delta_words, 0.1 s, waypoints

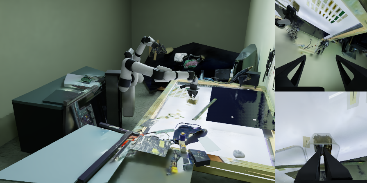R 443 745 1861, 0 100 0, 62 0 79, 7. L 242 431 2193, 80 58 -12, -9 31 95, 89. Base. Camera 781, 0 34 94, 100 0 0

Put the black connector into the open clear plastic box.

R right 0 tipleft 1 open 13 L right 0 tipaway 0 B500500500
